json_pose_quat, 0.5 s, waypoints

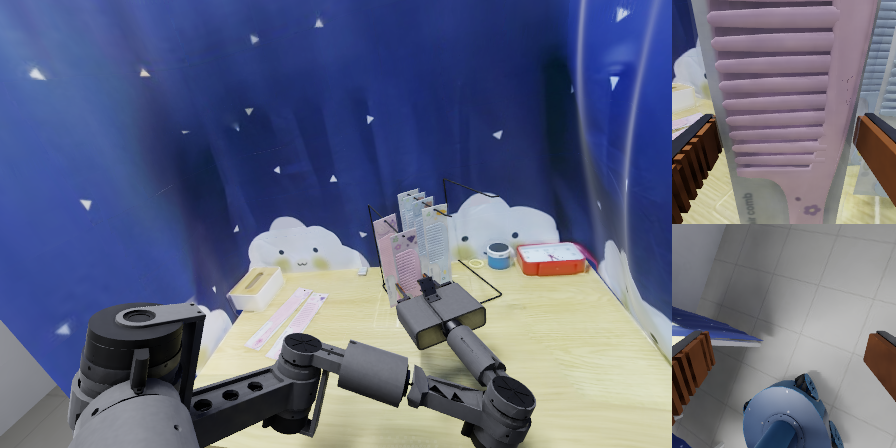R 314 -486 417, 56 1 -83, -44 -85 -30, 68. L 550 471 157, 36 93 1, 93 -36 -1, 59. Base. Head 56 32. Camera 161 33 596, 44 80 -40, 79 -56 -24
{"right": {"position": [0.314, -0.486, 0.417], "rotation": [0.083, -0.919, 0.263, -0.281], "gripper": 0.068}, "left": {"position": [0.550, 0.471, 0.157], "rotation": [0.406, -0.581, -0.397, -0.583], "gripper": 0.059}, "base": [0.000, 0.000, 0.000], "head": [0.978, 0.558]}

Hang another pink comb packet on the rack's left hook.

{"right": {"rotation": [0.083, -0.919, 0.264, -0.280]}, "left": {"position": [0.558, 0.495, 0.152], "rotation": [0.406, -0.582, -0.397, -0.582], "gripper": 0.048}, "head": [0.976, 0.559]}
